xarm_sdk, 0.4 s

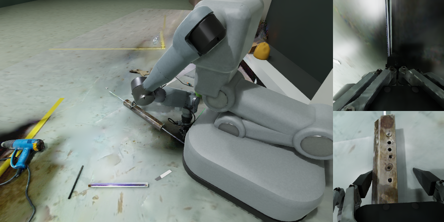R 612 -38 17, 55 -1 -84, -15 -98 -9, 80. L 93 71 14, -11 32 -94, -20 -93 -30, 0. Camera -209 740 877, 42 -65 -63, -84 -55 0
right.set_servo_cartesian([612.0, -38.2, 16.6, -174.1, -32.6, -11.9])
right.set_gripper_position(670)
left.set_servo_cartesian([93.2, 71.0, 14.3, -162.5, 9.9, -9.0])
left.set_gripper_position(0)

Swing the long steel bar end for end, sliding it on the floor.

right.set_servo_cartesian([610.6, -66.8, 10.6, -175.2, -32.3, -12.6])
right.set_gripper_position(664)
left.set_servo_cartesian([99.1, 89.4, 14.7, -162.0, 9.6, -10.0])
